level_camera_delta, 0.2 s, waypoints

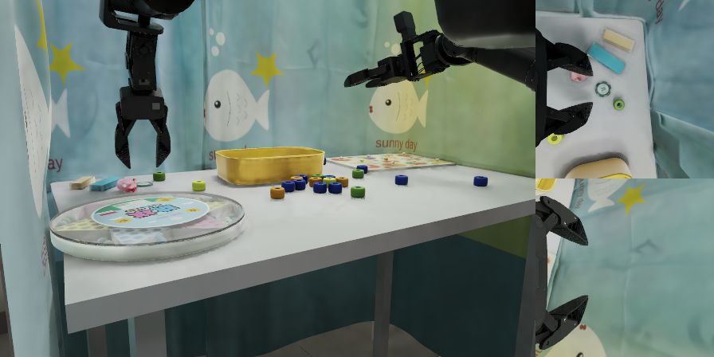R 247 -25 1254, -61 29 73, 77 1 64, 92. L -264 142 893, -13 93 34, 94 0 35, 51. Camera 194, 0 19 98, 100 0 0

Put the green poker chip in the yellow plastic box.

L498505503499500500499
